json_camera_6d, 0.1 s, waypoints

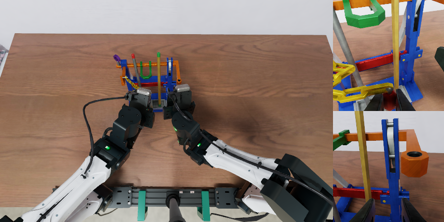R 22 -68 672, -23 -82 52, 97 -17 16, 26. L -67 -37 665, 28 -67 69, 95 27 -12, 12. Camera 796, 1 -34 -94
{"right": {"position": [0.022, -0.068, 0.672], "rotation": [0.045, -0.542, -0.839, 0.973, -0.166, 0.159], "gripper": 0.026}, "left": {"position": [-0.067, -0.037, 0.665], "rotation": [0.106, -0.696, -0.711, 0.954, 0.272, -0.124], "gripper": 0.012}}

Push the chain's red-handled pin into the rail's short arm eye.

{"right": {"position": [0.067, -0.050, 0.656], "rotation": [-0.039, -0.551, -0.834, 0.940, -0.303, 0.157], "gripper": 0.027}, "left": {"position": [-0.046, -0.061, 0.630], "rotation": [0.064, -0.716, -0.695, 0.974, 0.198, -0.114], "gripper": 0.000}}
